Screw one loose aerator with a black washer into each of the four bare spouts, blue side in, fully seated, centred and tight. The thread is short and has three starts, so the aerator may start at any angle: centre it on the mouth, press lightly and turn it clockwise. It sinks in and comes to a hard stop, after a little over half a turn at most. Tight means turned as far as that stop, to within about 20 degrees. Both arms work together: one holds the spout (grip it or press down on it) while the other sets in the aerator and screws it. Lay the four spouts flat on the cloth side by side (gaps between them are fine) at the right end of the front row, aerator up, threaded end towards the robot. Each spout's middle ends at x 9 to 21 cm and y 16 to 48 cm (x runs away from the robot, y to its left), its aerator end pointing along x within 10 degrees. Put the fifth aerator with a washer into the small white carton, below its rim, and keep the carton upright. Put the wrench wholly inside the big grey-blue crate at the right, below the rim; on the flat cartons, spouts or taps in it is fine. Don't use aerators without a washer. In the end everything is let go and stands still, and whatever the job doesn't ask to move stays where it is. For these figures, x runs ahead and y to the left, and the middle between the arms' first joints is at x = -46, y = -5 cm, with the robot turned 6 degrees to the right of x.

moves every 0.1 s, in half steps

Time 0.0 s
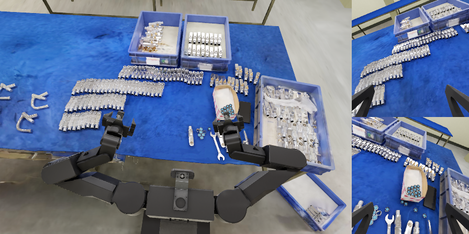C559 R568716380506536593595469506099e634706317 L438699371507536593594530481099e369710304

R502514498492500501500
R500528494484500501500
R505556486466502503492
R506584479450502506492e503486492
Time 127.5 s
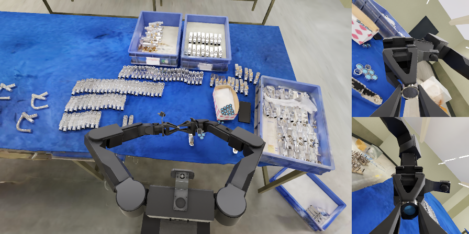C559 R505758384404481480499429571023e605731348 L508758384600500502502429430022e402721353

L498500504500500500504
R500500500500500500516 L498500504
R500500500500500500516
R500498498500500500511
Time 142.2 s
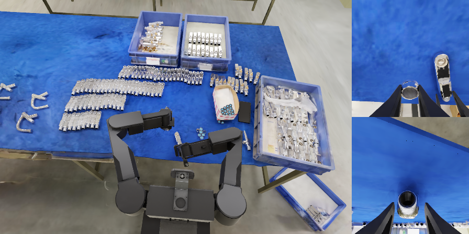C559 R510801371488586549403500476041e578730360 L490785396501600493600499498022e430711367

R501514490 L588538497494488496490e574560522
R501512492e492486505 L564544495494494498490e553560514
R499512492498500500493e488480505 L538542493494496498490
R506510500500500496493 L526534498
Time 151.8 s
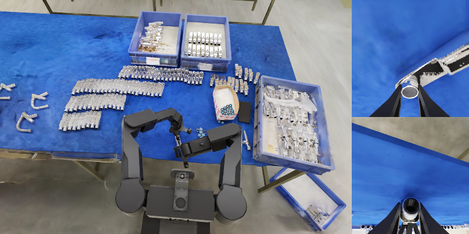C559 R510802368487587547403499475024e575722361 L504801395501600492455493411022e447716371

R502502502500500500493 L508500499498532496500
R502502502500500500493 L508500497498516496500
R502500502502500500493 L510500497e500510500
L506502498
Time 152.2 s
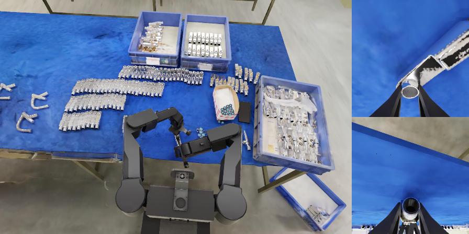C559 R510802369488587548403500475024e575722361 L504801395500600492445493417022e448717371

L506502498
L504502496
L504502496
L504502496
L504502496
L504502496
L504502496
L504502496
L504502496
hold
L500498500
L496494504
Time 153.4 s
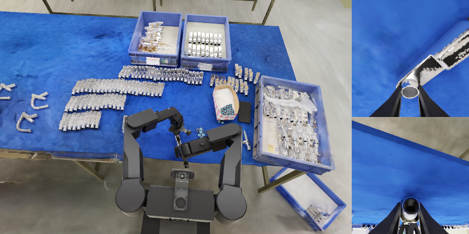C559 R511802369488587548403500475024e575722361 L504801395501600491445493417022e448717371

L498494504
L498494504
L498496504
L498496504
L502498500
L504500498
L504500498500500500514
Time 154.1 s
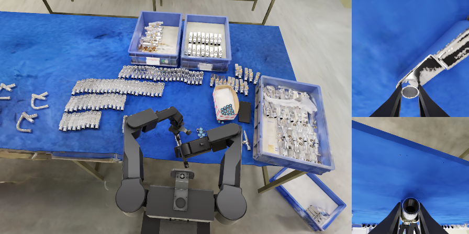C559 R511802369488587548403500475024e575722361 L504801395501600490445493417024e448717371

L502500496500500500514
L502500498500500500510
hold
R502502498498500500489
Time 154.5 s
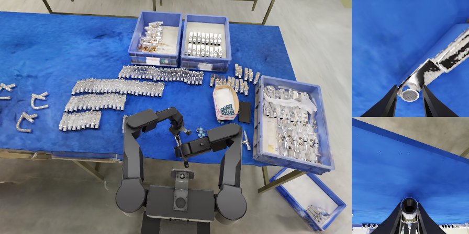C559 R511802369487587549403500475021e575722361 L505801395501600490445493417035e448718371

R502502498498500500493
R500502498500500500493
R500502498500500498493 L504494500500474502500
L506492498500448506500
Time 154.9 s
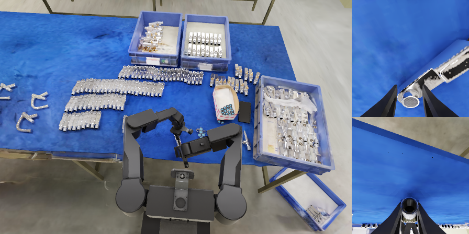C559 R511802369487587549403500475020e575722361 L508801394504599489458491410035e448717371

L486494503503444512500
L484496503501442510500
L480492506501442508500
L484492505501442508500
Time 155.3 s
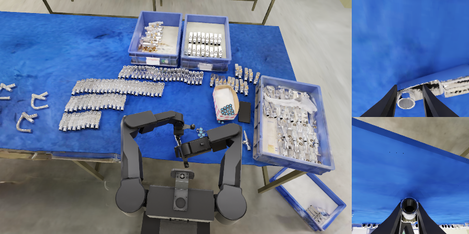C559 R510802369487587548403500475020e575722361 L508801394503599490502490401035e445716371

L484494503501440508500
L484498503501440508500
L484498501499440508500
L484498499499440508500
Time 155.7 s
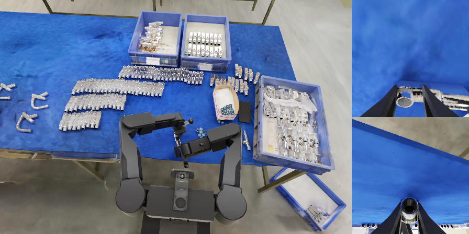C559 R510802369487587548403500475020e575722361 L507801395502600491547491412035e443717370

L490498495498468504500
L493498493
L492500495
L492500495
L492500497
L492500497
L492500497
L492500497
L492500497
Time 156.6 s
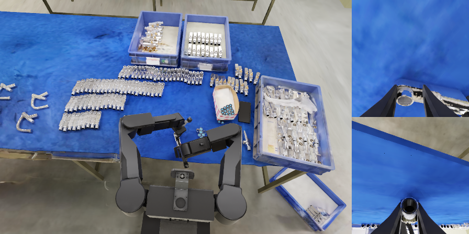C559 R510802369487587548403500475020e575722361 L507801395502600491555492417035e442717370

L492500497
L496500496
hold
hold
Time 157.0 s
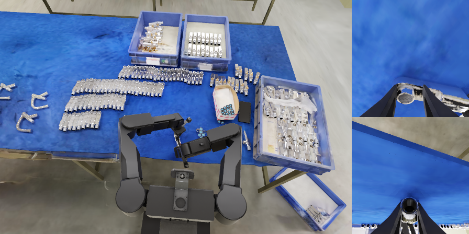C559 R510802369487587548403500475020e575722361 L506801395502600491555491417035e441717370

hold
L494500498
L488500499
L484500497
L482500499
L482500501
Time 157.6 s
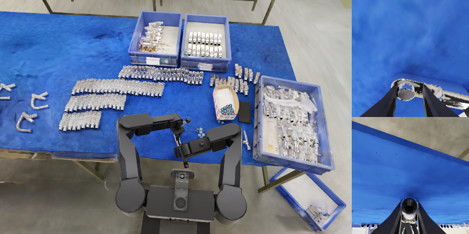C559 R510802369487587548403500475020e575722361 L504801394503599490554490417035e439717370

L482502503
L486502505e500486500
L489502507e504486500
L489500507
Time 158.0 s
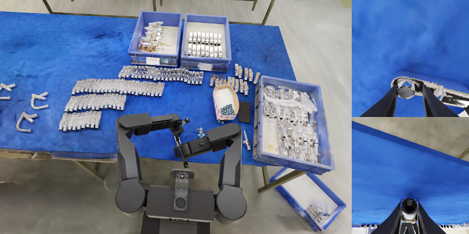C559 R510802369487587548403500475020e575722361 L504800393504599490554489417035e439716369

L491502507
L491502507
L491502507
L491502507
L491502507
L493500507
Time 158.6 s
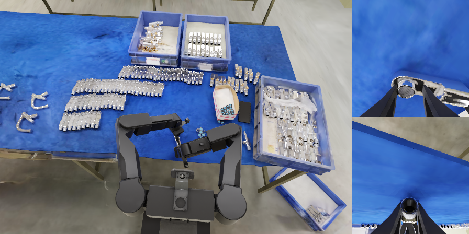C559 R510802369487587548403500475020e574722361 L503801393503599490554490416035e439715369

L494502506
L494500506
L494500506
L494500506
L494500506
L494502506
L496500506
L496500504
L496500504
L496500506
L496500506500498502494
L496500506500500502494
L498500504502500500489
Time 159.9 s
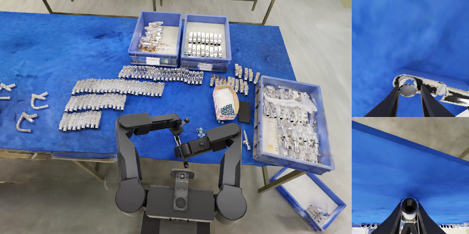C559 R510802369487587548403500475020e574722361 L502801394502599490554491417028e439715369

L500500504502500500489
L500500502500500500489
L502500502500500498489
L502500502500500498494
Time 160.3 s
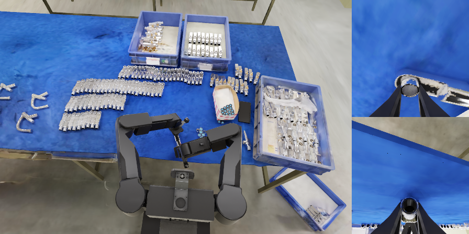C559 R510802369487587548403500475020e574722361 L502801394502600490555491417023e439715369

L502500502500500500494
L502500502500506498494
L502500502502512498505
L502500500502518498500
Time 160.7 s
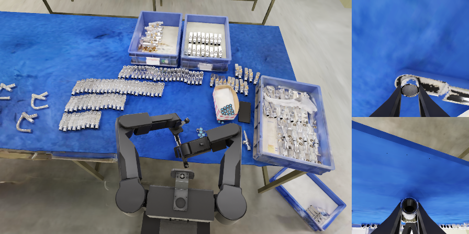C559 R510802369487587548403500475020e574722361 L502801394502600490550491414023e439715369

L502500500500524496500
L502500502500532496500
L502500502500536496500
L502500502502542496500
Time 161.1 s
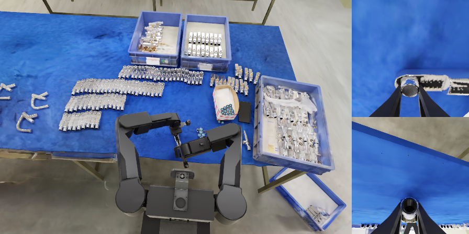C559 R510802369487587548403500475020e574722361 L502801394502599490527490404023e439715370

L500500504502548496500
L502500504500550496500
L504500504502548496500
R504500502 L504502504502548494500
